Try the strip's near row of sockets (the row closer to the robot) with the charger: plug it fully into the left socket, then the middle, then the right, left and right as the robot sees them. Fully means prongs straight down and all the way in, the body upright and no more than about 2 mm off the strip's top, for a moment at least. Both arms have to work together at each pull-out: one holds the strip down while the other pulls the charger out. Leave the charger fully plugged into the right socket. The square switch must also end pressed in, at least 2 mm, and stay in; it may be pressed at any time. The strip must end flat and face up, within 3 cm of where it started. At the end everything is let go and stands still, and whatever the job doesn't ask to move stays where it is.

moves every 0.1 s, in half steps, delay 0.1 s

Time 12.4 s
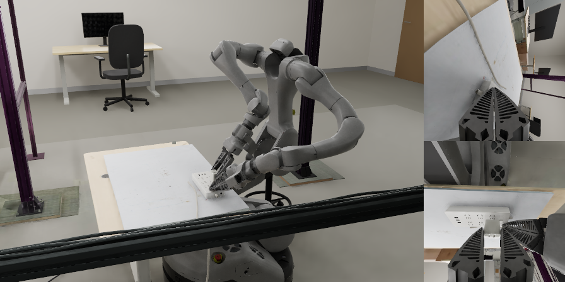C520 R501689655444580479534499406048e504575723 L497699641429556541451417528000e633621616

R498502501
R496502502
R496502502
R496502502
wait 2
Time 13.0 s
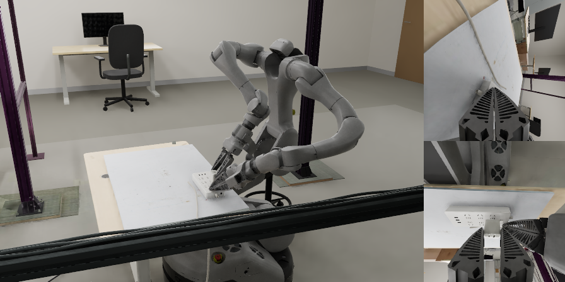C520 R501689655444580479534499406048e504575723 L497699641429556541451417528000e633621616

R500506500 L500502500
R500508500 L499504498
R501510502 L499506498
R500510500 L500506500
R500510500 L503506501
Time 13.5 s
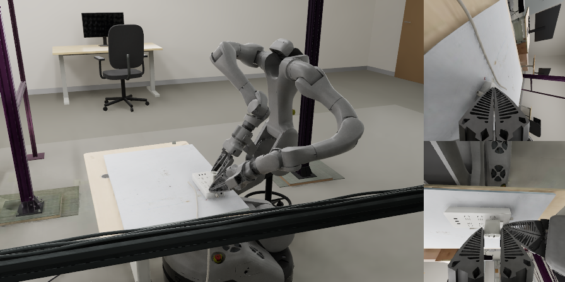C520 R501690655444580479534499406048e504576723 L496700640428556541451417528000e633621616

R500510500 L504506500
R500506500 L504504500
R499504498 L507506501
R499504498e493514505 L507508501
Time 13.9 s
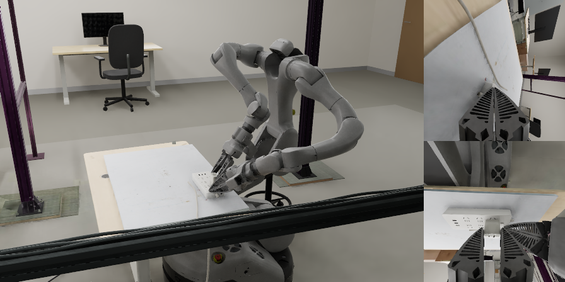C520 R501692655444580479534499406048e504578723 L496701640428556541451417528000e633621616

R500504500e493516505 L509510500
R499506503 L511512500
R498504501 L512510502
L510510502
